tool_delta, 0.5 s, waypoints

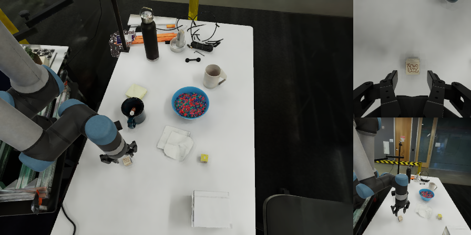R -212 798 227, 0 100 0, 91 0 42, 50. Camera 878, 0 89 45, 100 0 0

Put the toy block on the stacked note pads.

R501500551500500500499
